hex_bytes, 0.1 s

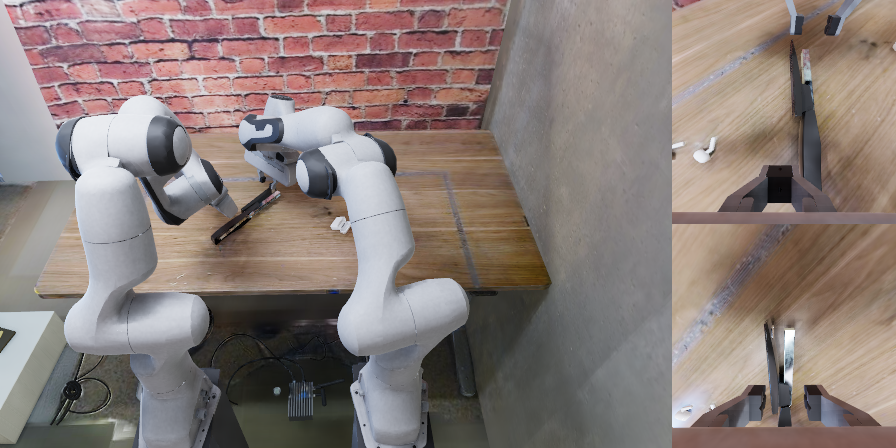R -218 1022 1108, -22 94 -24, 77 2 -64, 33. L -359 1028 1006, 19 96 22, 76 0 -65, 0. Camera 1113, 0 74 67, 100 0 0

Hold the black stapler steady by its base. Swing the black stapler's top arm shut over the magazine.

7FF7F280A8007FB8089018067FC807800800800FFF
